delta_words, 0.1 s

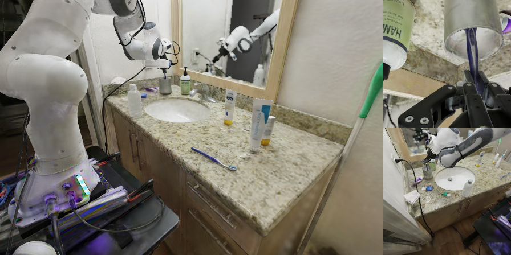R -173 229 1269, 10 75 66, -99 1 14, 13. Camera 386, 0 45 89, 100 -1 0

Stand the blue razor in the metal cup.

R down 24 away 2 tipaway 1 close 13
